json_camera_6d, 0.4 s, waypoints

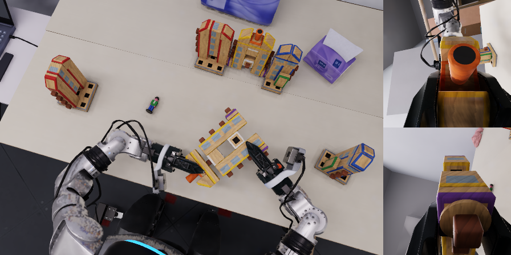R 139 44 713, -62 -77 15, 13 9 99, 31. L 22 105 721, 93 34 -15, 12 9 99, 31. Camera 857, 0 -29 -96
{"right": {"position": [0.139, 0.044, 0.713], "rotation": [0.772, -0.633, -0.049, 0.133, 0.085, 0.987], "gripper": 0.031}, "left": {"position": [0.022, 0.105, 0.721], "rotation": [-0.351, 0.935, -0.045, 0.123, 0.094, 0.988], "gripper": 0.031}}

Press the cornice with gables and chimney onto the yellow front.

{"right": {"position": [0.140, 0.044, 0.712], "rotation": [0.770, -0.636, -0.047, 0.131, 0.085, 0.988], "gripper": 0.000}, "left": {"position": [0.016, 0.112, 0.737], "rotation": [-0.347, 0.937, -0.040, 0.127, 0.089, 0.988], "gripper": 0.000}}
